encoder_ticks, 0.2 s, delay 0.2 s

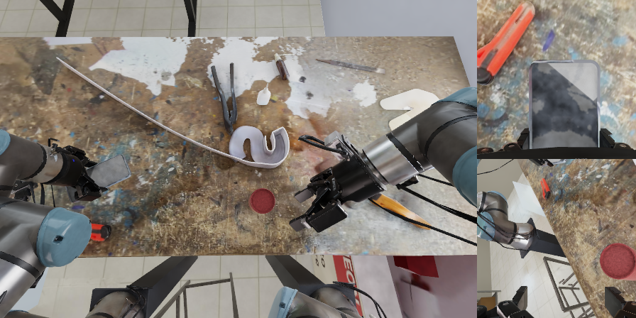R joints 66 -99 116 -62 -66 95, 291 -162 238, -41 64 -66, 60 -35 -72, 88. L joints 78 -95 133 -128 -89 51, 394 360 92, 1 2 -100, 89 45 2, 78. Camera 294 -38 682, 25 -1 -97, -1 -100 1
2800,918,3366,1337,1303,3128,88,2941,966,3558,592,1037,2632,78

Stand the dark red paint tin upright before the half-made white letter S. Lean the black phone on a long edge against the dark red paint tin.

2800,918,3366,1337,1303,3128,88,2677,916,3615,512,1158,2575,55
